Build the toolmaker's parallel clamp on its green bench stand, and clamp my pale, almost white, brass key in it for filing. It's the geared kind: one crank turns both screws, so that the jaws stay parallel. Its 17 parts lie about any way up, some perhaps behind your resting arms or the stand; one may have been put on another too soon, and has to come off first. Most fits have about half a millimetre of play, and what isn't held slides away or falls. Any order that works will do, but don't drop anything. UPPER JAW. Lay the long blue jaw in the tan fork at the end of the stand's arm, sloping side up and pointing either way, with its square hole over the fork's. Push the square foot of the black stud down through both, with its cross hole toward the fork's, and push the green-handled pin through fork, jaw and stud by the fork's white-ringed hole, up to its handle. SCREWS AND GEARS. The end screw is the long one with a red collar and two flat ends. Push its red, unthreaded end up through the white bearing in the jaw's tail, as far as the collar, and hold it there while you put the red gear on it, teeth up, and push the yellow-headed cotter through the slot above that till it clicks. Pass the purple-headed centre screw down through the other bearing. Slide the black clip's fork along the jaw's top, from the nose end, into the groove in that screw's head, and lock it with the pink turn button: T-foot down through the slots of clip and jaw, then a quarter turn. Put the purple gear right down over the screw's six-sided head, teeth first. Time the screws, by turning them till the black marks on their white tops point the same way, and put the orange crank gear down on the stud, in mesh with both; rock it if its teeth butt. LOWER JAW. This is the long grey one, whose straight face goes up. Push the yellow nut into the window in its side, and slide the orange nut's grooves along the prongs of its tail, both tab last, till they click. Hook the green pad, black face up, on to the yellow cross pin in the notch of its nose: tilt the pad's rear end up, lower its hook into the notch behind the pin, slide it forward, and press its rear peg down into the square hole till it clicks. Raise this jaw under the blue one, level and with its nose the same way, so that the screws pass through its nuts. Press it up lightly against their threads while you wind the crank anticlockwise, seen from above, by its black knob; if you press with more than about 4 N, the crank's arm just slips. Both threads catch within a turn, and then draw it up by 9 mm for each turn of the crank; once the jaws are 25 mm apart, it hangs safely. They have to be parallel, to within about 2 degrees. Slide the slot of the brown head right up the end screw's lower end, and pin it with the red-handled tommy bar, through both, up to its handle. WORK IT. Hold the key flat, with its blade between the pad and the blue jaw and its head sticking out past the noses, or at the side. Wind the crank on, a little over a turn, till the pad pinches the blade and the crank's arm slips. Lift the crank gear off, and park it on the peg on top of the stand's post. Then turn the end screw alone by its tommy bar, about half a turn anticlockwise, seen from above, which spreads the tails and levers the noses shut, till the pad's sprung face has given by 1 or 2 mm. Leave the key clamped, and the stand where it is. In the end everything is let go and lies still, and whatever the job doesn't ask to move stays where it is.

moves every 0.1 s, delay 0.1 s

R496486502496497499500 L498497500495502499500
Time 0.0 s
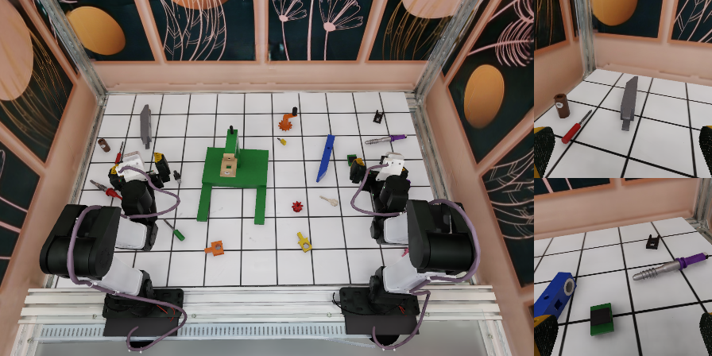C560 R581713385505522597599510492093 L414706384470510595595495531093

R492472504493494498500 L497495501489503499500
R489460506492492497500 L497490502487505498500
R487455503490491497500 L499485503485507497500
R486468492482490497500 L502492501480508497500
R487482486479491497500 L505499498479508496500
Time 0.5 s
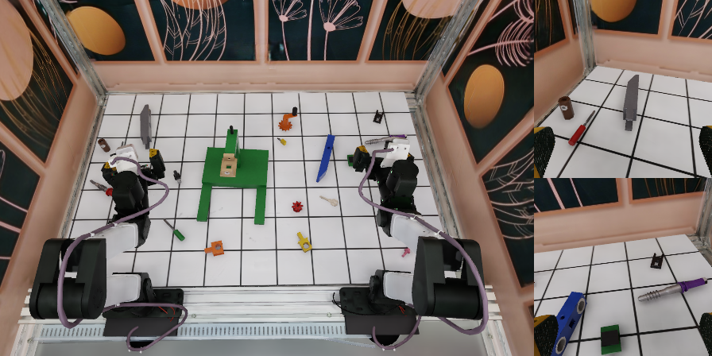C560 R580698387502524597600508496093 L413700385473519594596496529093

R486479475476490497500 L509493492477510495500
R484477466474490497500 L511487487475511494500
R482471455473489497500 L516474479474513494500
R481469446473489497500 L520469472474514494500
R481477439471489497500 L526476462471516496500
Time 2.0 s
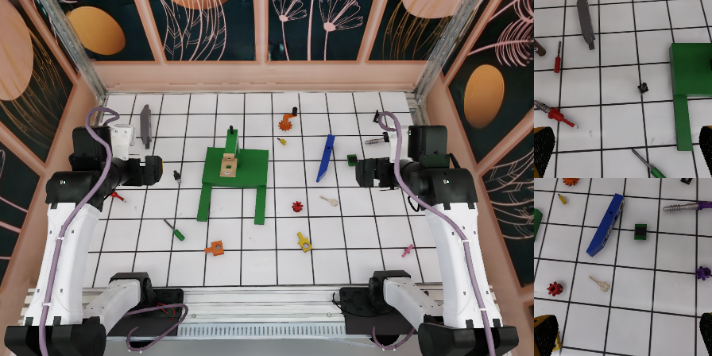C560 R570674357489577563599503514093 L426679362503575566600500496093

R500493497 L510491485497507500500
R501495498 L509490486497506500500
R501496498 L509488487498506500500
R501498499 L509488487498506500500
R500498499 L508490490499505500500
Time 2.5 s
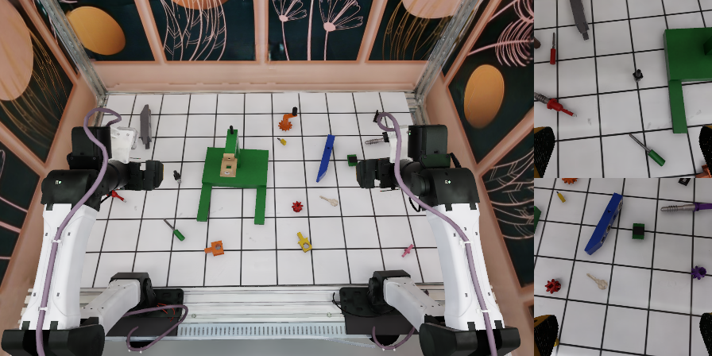C560 R570673356490577563599500515093 L428678358504579562600501492093

R500498500 L507492492499505499500
L507493494500504499500
L506492496501504499500
L505492497501503499500
L505491497501503499500
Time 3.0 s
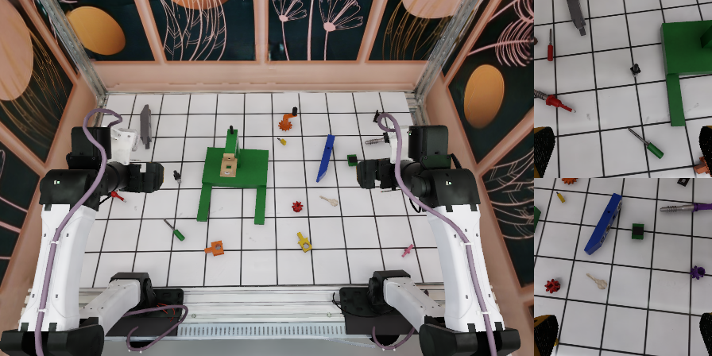C560 R570672356490577563599500515093 L428678356505580560600501491093

L505493498501503499500
L504496498
L503499498
hold
hold
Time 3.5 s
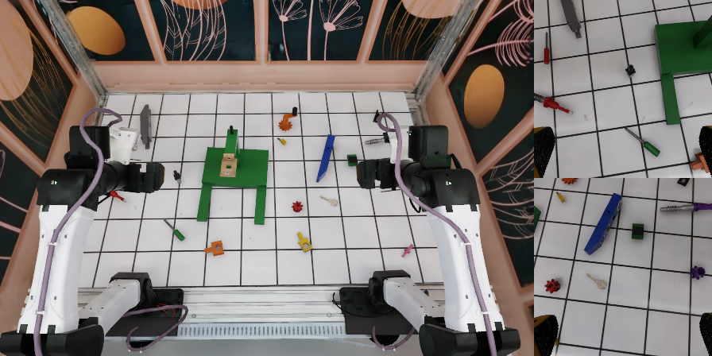C560 R570672356490577563599500515093 L430676356508580560599500488093

hold
hold
R494511508500501500460
R489522516500503500460
R486534524499505500469
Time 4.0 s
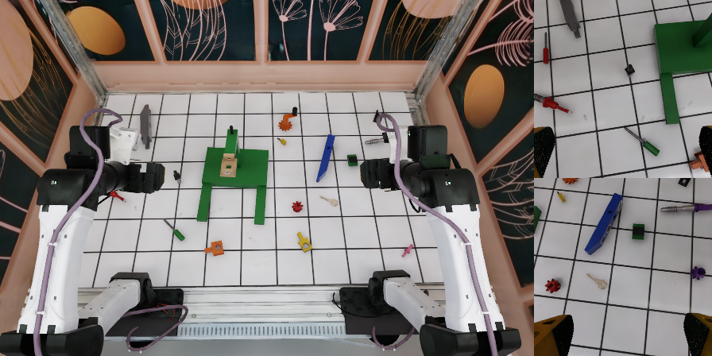C560 R569672356490577563599500516063 L430676356508580560599500488093

R492532522498506500488
R493532525500508500494
R491534527501510500500
R486540528501510501500
R491531524501509501500
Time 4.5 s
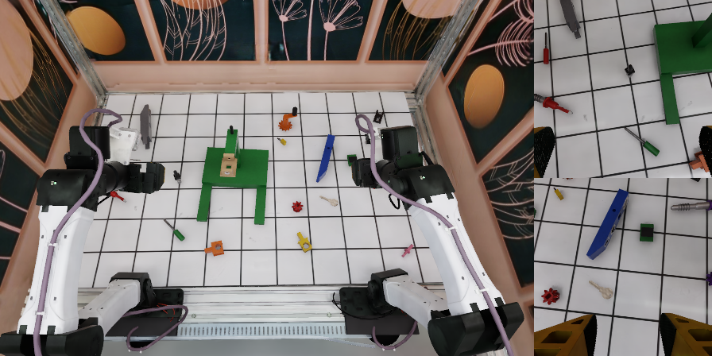C560 R563683362492578562599499514043 L430676355508579560599500488093

R492531524502510501500
R490533525504511500500
R486542527503512500500
R491535521501511500500
R493532522503512500500
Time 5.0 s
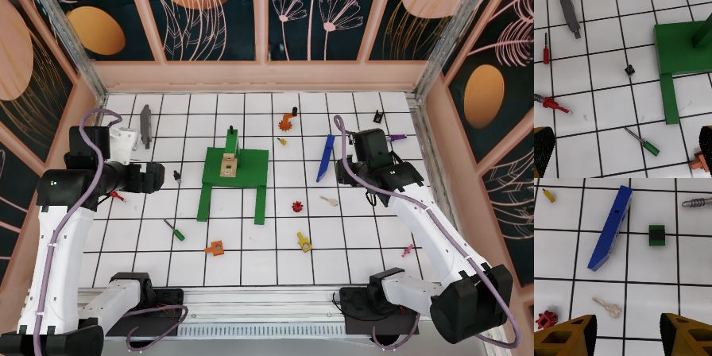C560 R557695370497578562600498507043 L430676355508579560599500488093

R492533523505513501500
R488543523505514500500
R492537517503512500500
R494531516504512500500
R495527517506512501500
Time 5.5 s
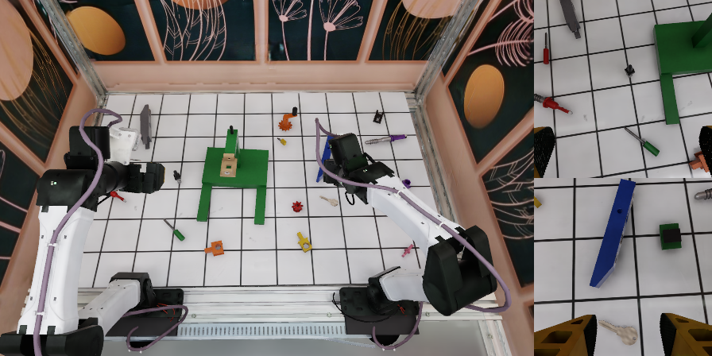C560 R552706377504577564600498497043 L430676355508579560599500488093

R493534517506513500500
R493541515504513500500
R498530511504511500500
R499526510505511500500
R500524509505511500500
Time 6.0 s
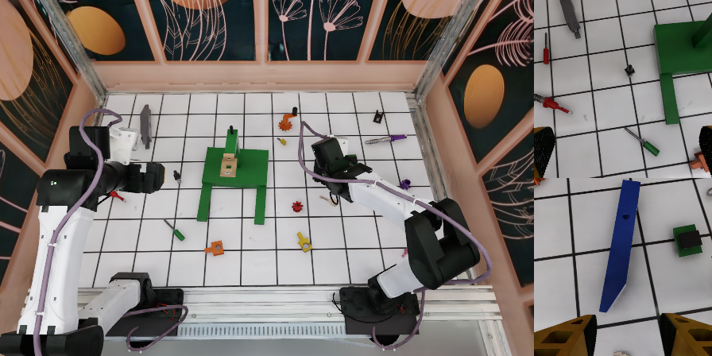C560 R548715383510574567599499487042 L430676355508579560599500488093

R499529508504510500500
R502526503502508499500
R503522502503508499500
R503520501502507499500
R503523501501507498500
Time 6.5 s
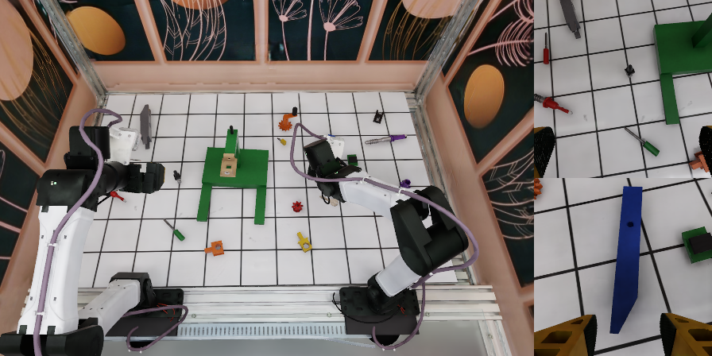C560 R545719387513570570598501480042 L430676355508579560599500488093

R504524500501507498500
R504522500501506498500
R504520500501506499500
R504520499501506499500
R505518498501505498500
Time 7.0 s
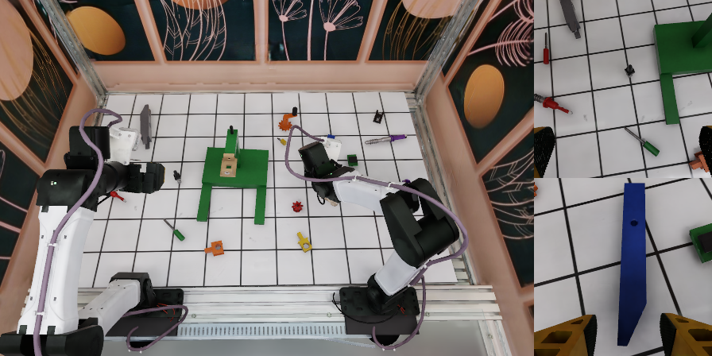C560 R544723388516569570597502476042 L430676355508579560599500488093

R505516497500504498500
R506514496500504498500
R507515495499504498500
R507515494499504497500
R507515494498503497500
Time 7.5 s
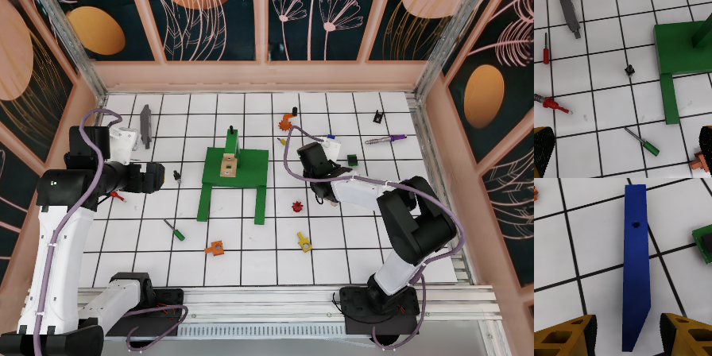C560 R544724389516568571597503475042 L430676355508579560599500488093

R507514494498502497500
R506510495
R503504498
hold
hold
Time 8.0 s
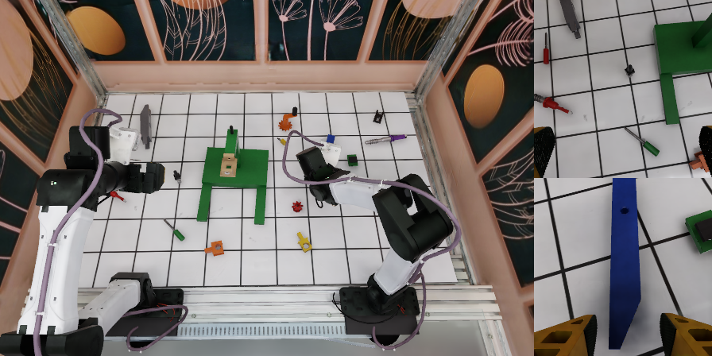C560 R545727388520569570596500473042 L430676355508579560599500488093

hold
hold
R502509507500500500511
R503515513500501500511
R505519516500501500507
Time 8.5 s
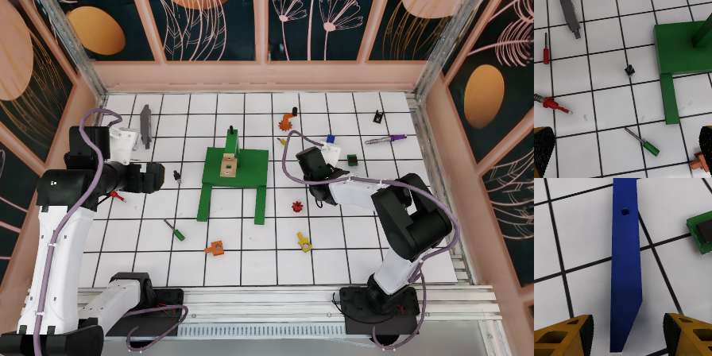C560 R545729388520569570596500472049 L430676355508579560599500488093

R504510514
R503502516
R500500517502499502500
R500502517
R499501515
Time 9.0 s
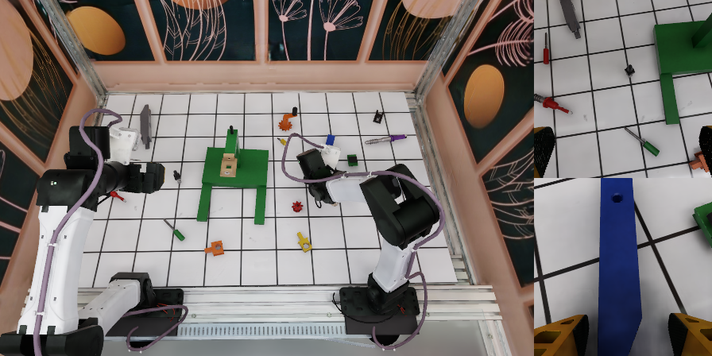C560 R547735391523569568595499470053 L430676355508579560599500488093

R497497517502497502500
R496495518503497503500
R496497519502497503500
R495498517502497503500
R494497517502497503500
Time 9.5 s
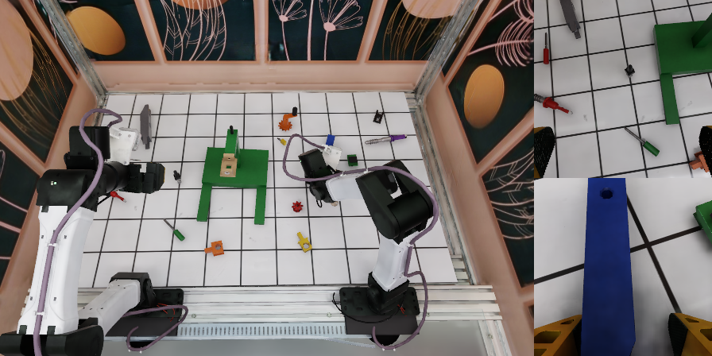C560 R549738393524569569595498469053 L430676355508579560599500488093

R494497514501497502500
R495496512500497502500
R496496509500497502500
R496496508499497502500
R496496508499497502500
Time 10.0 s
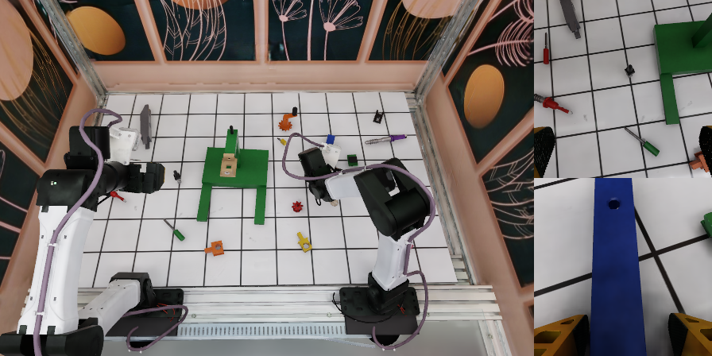C560 R548738395523568570595499469053 L430676355508579560599500488093

R496496508500497502500
R497497506499497502500
R497500503
R498500502
hold
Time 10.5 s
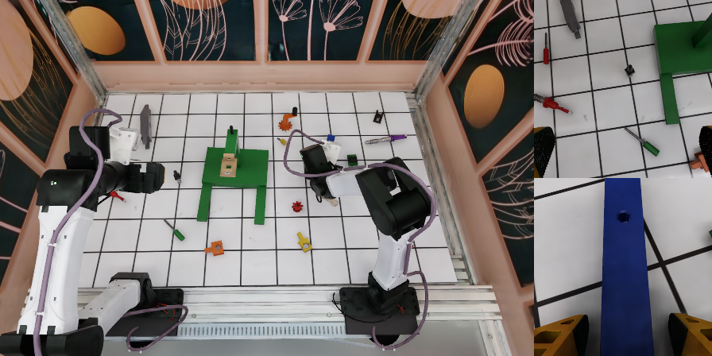C560 R548737397520568570596501472053 L430676355508579560599500488093

hold
R501501498
R502501498
R502501499
R502501499
R501501498
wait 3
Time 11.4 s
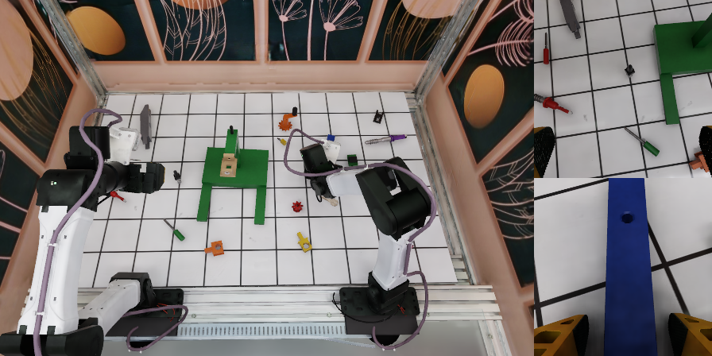C560 R548737397520569570596501472053 L430676355508579560599500488093

R500500500500501500460
R500500500501501500460
R500500500501501500466
R500500500501500500477
R501500500501501500476
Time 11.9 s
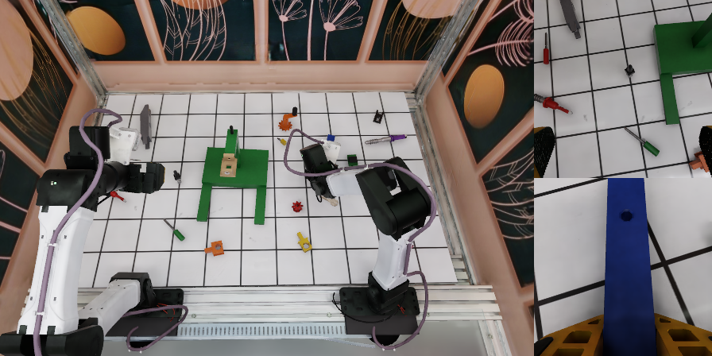C560 R548737397520569570596501472024 L430676355508579560599500488093

R501500500501501500476
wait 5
R499476499501500499490
R497453496502499498490
R489439489506494494490
R479427485513489491490
R471429486517484488490
R473440483517483485490
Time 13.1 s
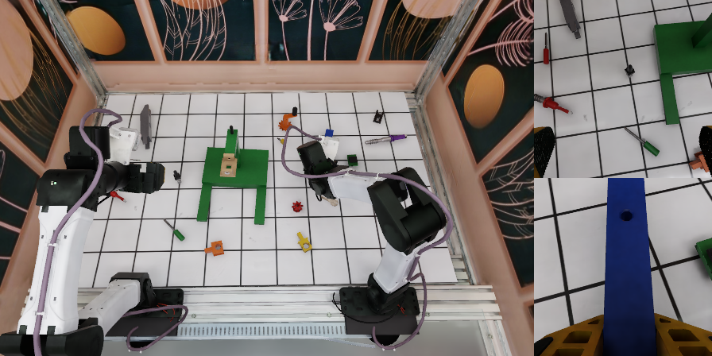C560 R543725393518565574598498478024 L430676355508579560599500488093

R478452484515483483490
R478453488517483483490
R475448493519483484490
R472444495521482485490
R470443496522482486490
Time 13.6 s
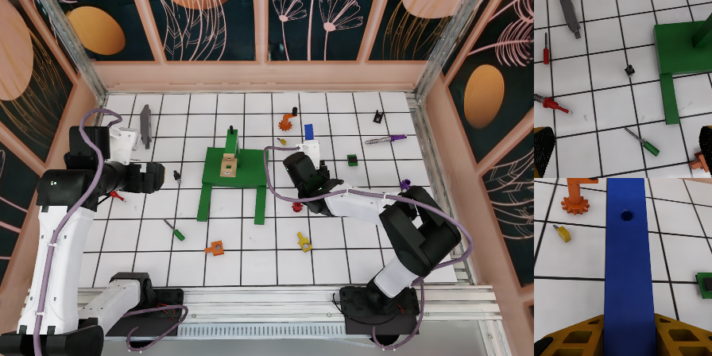C560 R533714385511552584597478501024 L430676355508579560599500488093

R470444496522483486490
R470445496521483486490
R469445495521483486490
R470445494521483486490
R470446493521483486490
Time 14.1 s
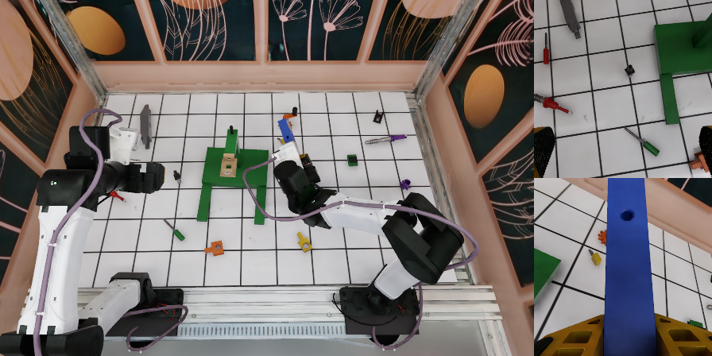C560 R521705382500537593587455518024 L430676355508579560599500488093

R471447493521483487490
R471447493521483487490
R472448493520482487490
R472450492520482487490
R471452491520481487490
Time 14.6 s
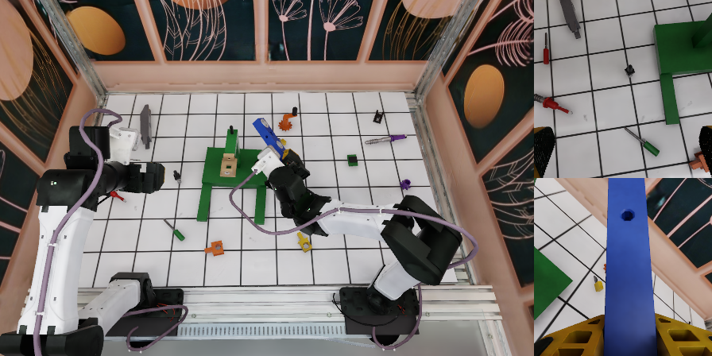C560 R512698379488525596568432527024 L430676355508579560599500488093

R469454490520479488490
R468456489520478488490
R469457489520477488490
R470459489520477488490
R472460489520477488490
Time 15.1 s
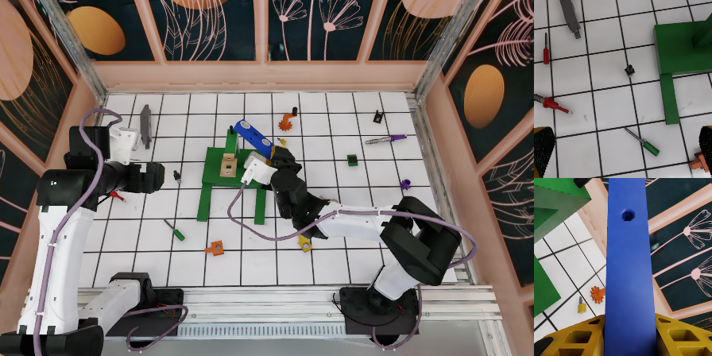C560 R505692378474516595545415527024 L430676355508579560599500488093

R473461489521477488490
R474462488521476488490
R470463485521472488490
R466465481521468488490
R464467478519467490490
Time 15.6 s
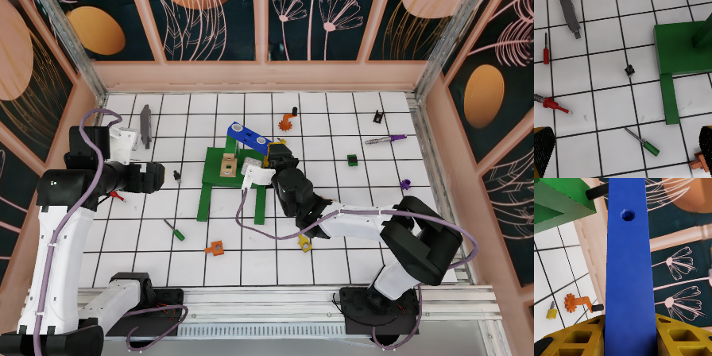C560 R505689379466511593521404519024 L430676355508579560599500488093

R462469475517467492490
R460472473514468495490
R459474471513468497490
R458475469511468498490
R457476468510468499490
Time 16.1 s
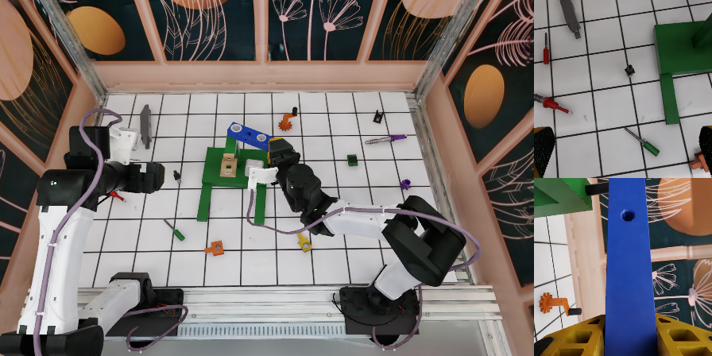C560 R506688380461507592507401511024 L430676355508579560599500488093

R457479467509468500490
R457481466508469501490
R457483466508469501490
R466483472508475502490
R482484482508484503490
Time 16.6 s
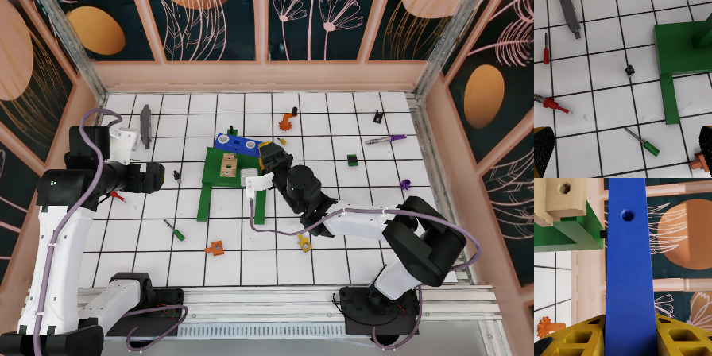C560 R499688376444508583500400510024 L430676355508579560599500488093

R488484487508489504490
R490483489508491504490
R491480490509491505490
R491479491509491506490
R492480491508492505490
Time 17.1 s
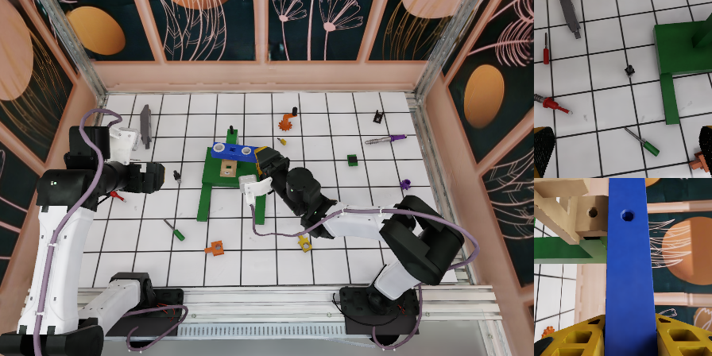C560 R497691374440509579497400509024 L430676355508579560599500488093

R492481491508492505490
R492482491508492504490
R493484491508492504490
R492485491508492504490
R493486491507492504490
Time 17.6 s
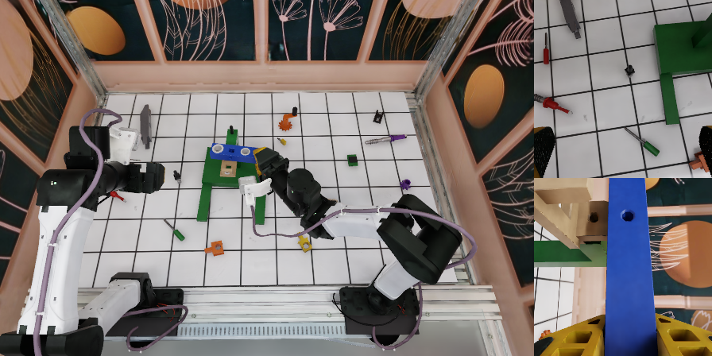C560 R497691374438508578497400508024 L430676355508579560599500488093

R492487491507492503490
R493487491507492503490
R493488491507492503490
R493488491506492503490
R493489491506492502490
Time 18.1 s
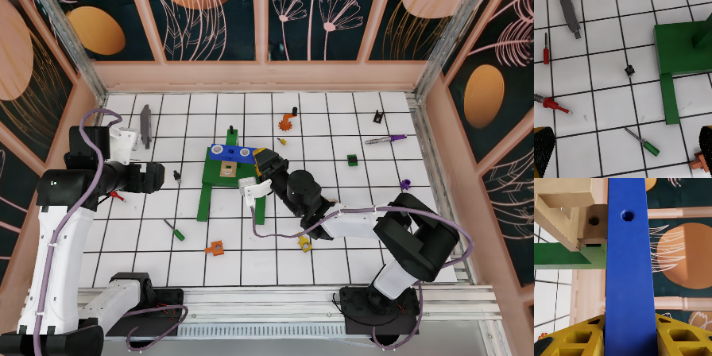C560 R496691373438506578498400506024 L430676355508579560599500488093

R494490491506492502490
R494492491506492501490
R494491492506492501490
R494491492505492501490
R494491491505492501490
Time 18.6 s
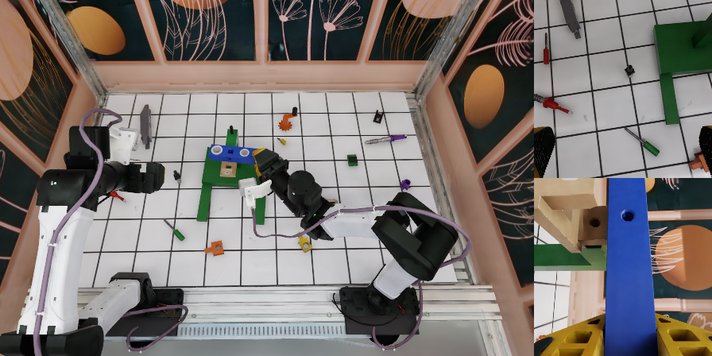C560 R496691373437505577498400505024 L430676355508579560599500488093

R494492491505493501490
R494492491505493501490
R494491491505493501490
R494491492504494502490
R495492494503495502490
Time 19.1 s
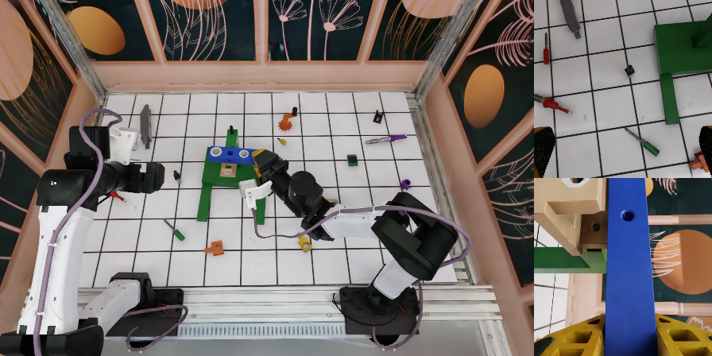C560 R496691372434504575497400503024 L430676355508579560599500488093

R497492497502497502490
R499492499502498502490
R500493500
R501493501501501502490
R502493502501502503490
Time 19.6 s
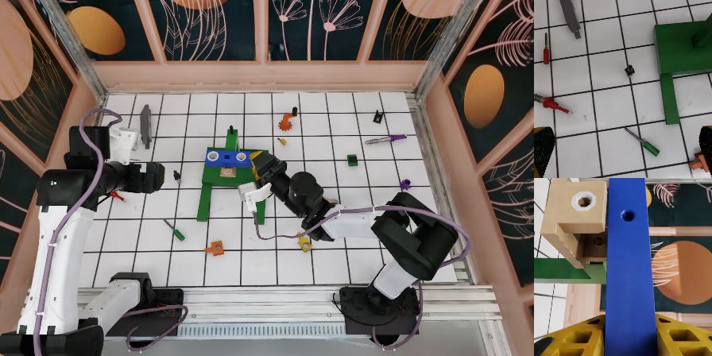C560 R494691371431503572497400502024 L430676355508579560599500488093

R502493502501502502490
R502493502501502502490
R502495502
R501495501
R502495501
R502496501
R501496501
R501496501
R501496501
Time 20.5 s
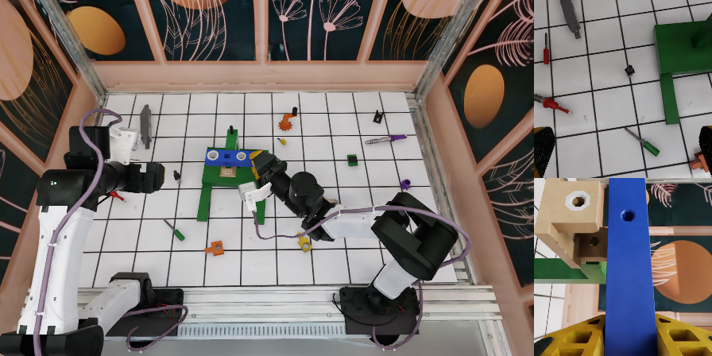C560 R494690371431502572498400501024 L430676355508579560599500488093

R501496501
R500496500
R500496500
R500496500
R500497500
R500498500
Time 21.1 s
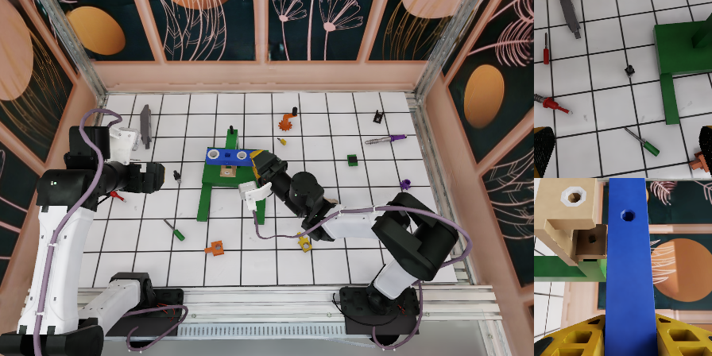C560 R495690371431502573498400501024 L430675355508579560599500488093

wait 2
R498500498500499501490
R497502495500498501490
R496503493500497501490
R497505495
R497507495
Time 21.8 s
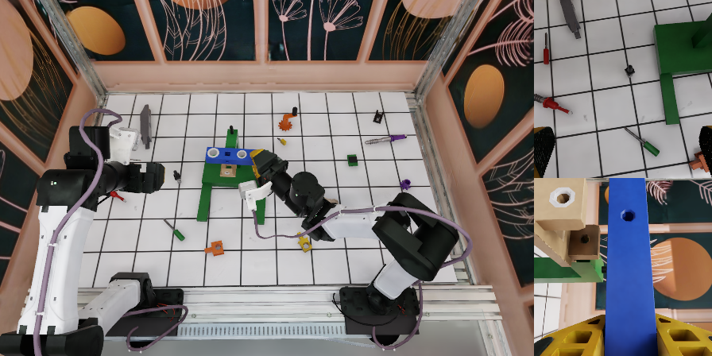C560 R495689371431500573500400500024 L430675355508579560599500488093

R497508495499497499490
R497510495498498498490
R497510495498497498490
R497510495498498498490
R498510495498498498490
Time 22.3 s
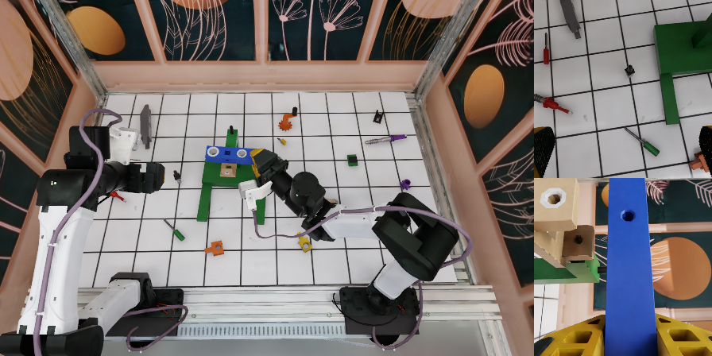C560 R495688371431499573501400500024 L430675355508579560599500488093

R498509496
R498506498
R498504499
R498503499
R498504499
R499503500
R499503500
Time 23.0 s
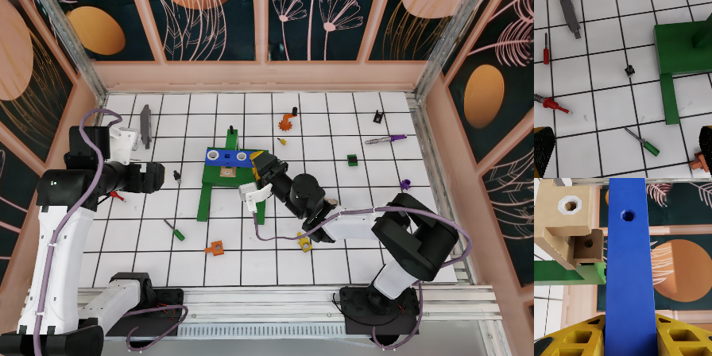C560 R494689370430500572500400501024 L430675355508579560599500488093

R499503501
R500503501
R500503501
R500503501
R500502501
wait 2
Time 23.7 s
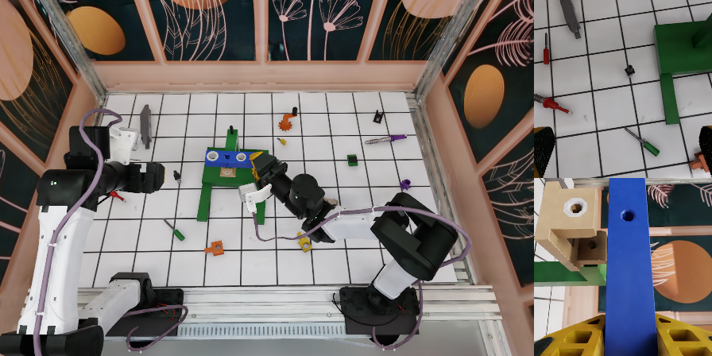C560 R494690370430501572500400501024 L430675355508579560599500488093

hold
R500502500
R500504500
R500505500
R500505500500501500490
R501502499
hold
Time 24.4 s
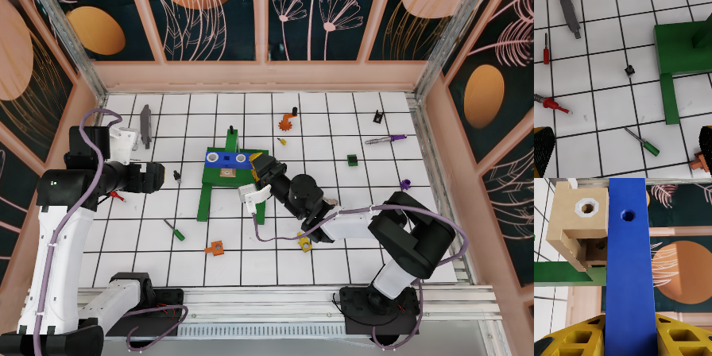C560 R494692370430502572499400502024 L430675355508579560599500488093

hold
hold
R501504499
R500507499
R500507500
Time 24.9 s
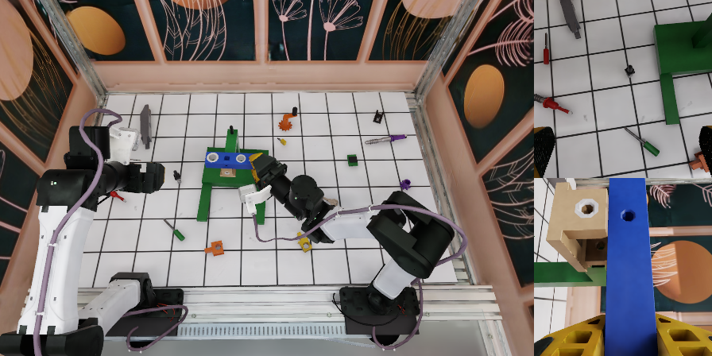C560 R494692370430501572500400501024 L430675355508579560599500488093

R500509500
R500512499
R501512499
R501514499
R500515499499501497490
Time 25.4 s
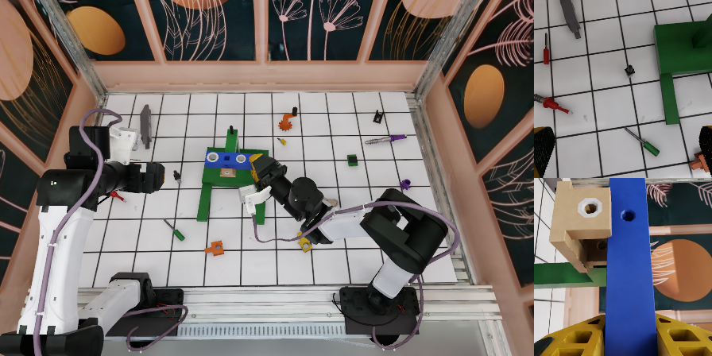C560 R494693370431498572502400500024 L430675355508579560599500488093

R500514499499500497490
R500516498499500497490
R500511498
R499504498
R499502499
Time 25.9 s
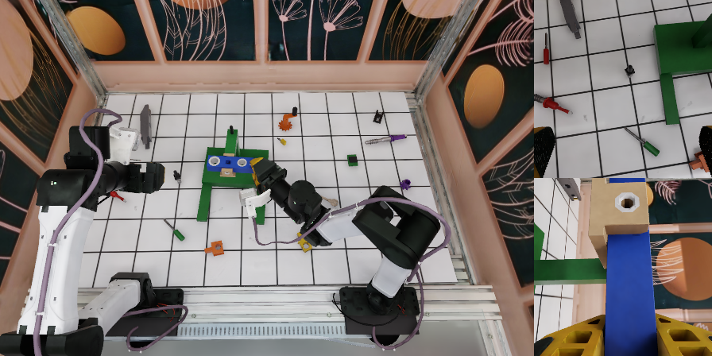C560 R494697370431501573501400501024 L430675355508579560599500488093

R499502499
R499502498
R499502499
R499502499
R499502499
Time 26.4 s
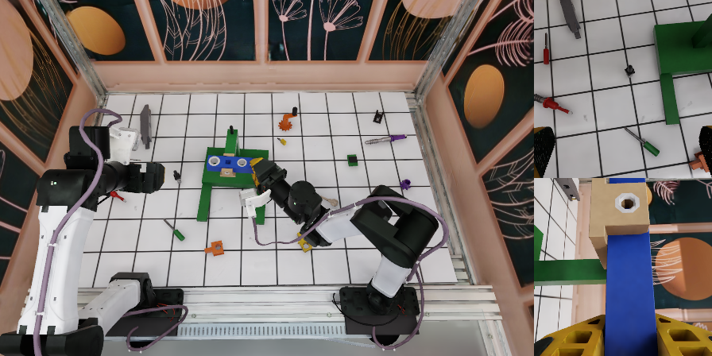C560 R494698370431500573501400501024 L430675355508579560599500488093

R500501499
R499501499
R500501499
R500502499
R500502499
R500501499
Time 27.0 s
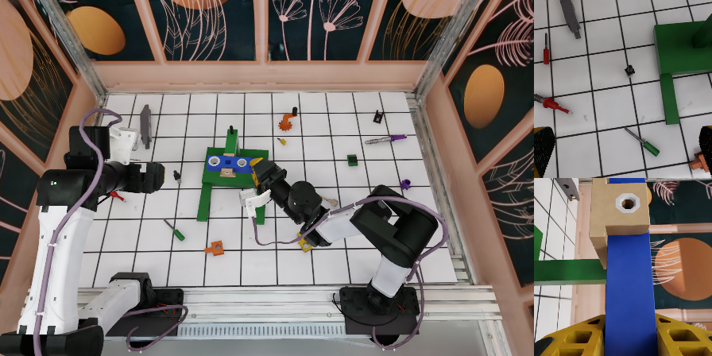C560 R494698370431500573501400500024 L430675355508579560599500488093

R500502499
R500502499
R499502499
R499501499 L503514506499496500460
L507527511497491500460
R499500499 L509538514495488499463
L502543519494483500482
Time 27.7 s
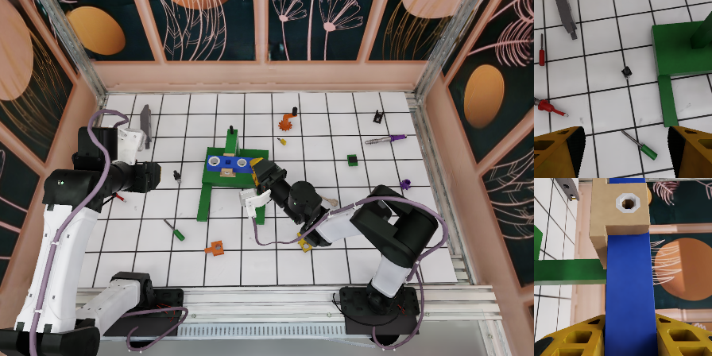C560 R494698370431500573501400500024 L433679357508580560599500488050

L496543525494480501491
L494542526494480502500
L495542527495480502500
L495542527496479502500
L496541525497480502500
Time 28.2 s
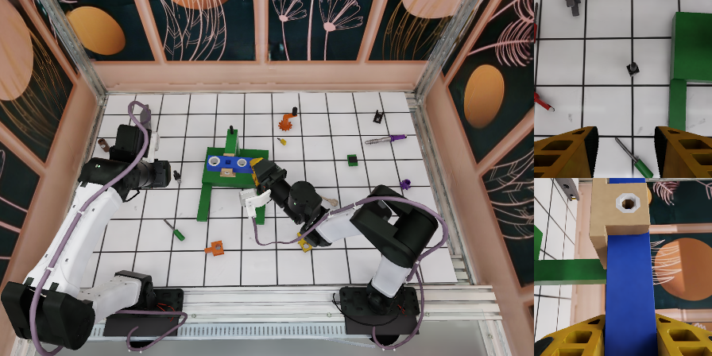C560 R494698370431500573501400500024 L434694365496585553600501506037

L498542524498480501500
L500542522498480500500
L501541520499481500500
L499532513499484500500
L499528508500486500500
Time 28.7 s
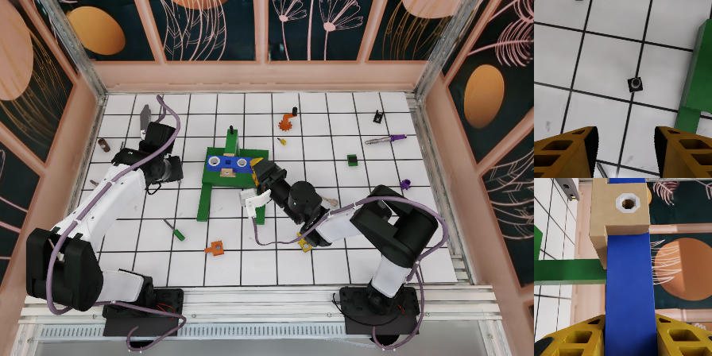C560 R494698370431500573501400500024 L436709375486587548597502525037

L499525505500487500500
L500527504499488500500
L499527501497490501500
L498525499497491501500
L497522498497492501500
